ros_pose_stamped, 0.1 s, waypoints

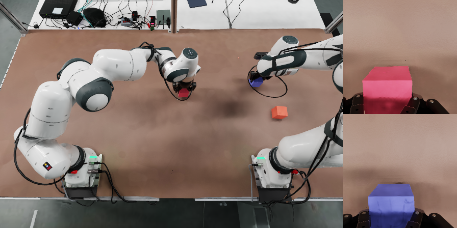R 494 -516 60, 0 0 -100, -1 -100 0, 54. L 421 -45 49, -1 2 -100, 2 -100 -2, 57. Camera -110 24 1019, 36 1 -93, 0 -100 0
right_pose: {position: {x: 0.4944, y: -0.5160, z: 0.0605}, orientation: {x: -1.000, y: 0.003, z: 0.000, w: 0.001}}
right_gripper: {position: 0.0535}
left_pose: {position: {x: 0.4205, y: -0.0448, z: 0.0494}, orientation: {x: -1.000, y: -0.010, z: 0.005, w: 0.011}}
left_gripper: {position: 0.0571}

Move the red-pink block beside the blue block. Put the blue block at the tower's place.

right_pose: {position: {x: 0.5007, y: -0.5188, z: 0.0263}, orientation: {x: -1.000, y: -0.007, z: 0.002, w: -0.003}}
right_gripper: {position: 0.0136}
left_pose: {position: {x: 0.4267, y: -0.0567, z: 0.0258}, orientation: {x: -1.000, y: -0.010, z: 0.001, w: 0.001}}
left_gripper: {position: 0.0174}
